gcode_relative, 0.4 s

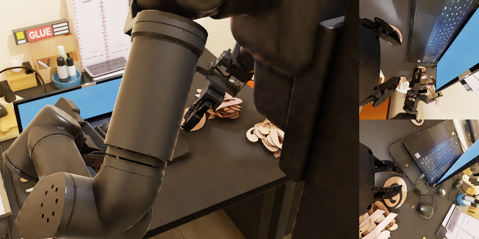R 431 -20 27, 34 41 -85, 77 -64 0, 38. L 281 203 129, 41 -65 -64, -1 -70 71, 105. Camera -487 483 838, 70 -37 -61, -46 -89 0

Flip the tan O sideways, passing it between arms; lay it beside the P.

T1 G91 G1 X1.3 Y-0.4 Z-7.8 A0.0 B0.0 C0.0 S38.6
